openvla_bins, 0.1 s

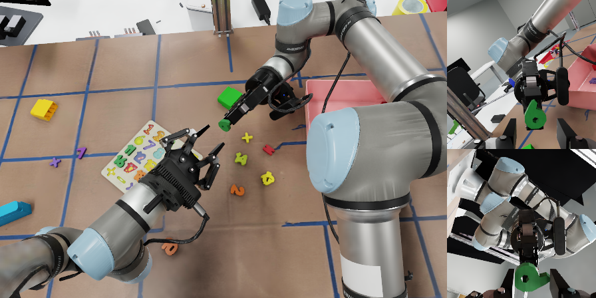R 11 -60 633, -60 64 -47, 44 -22 -87, 37. L -23 -24 606, 61 -64 47, 63 75 20, 44. Camera 808, -6 -41 -91

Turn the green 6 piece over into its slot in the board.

128 128 128 128 128 128 0 128 128 128 128 128 128 128
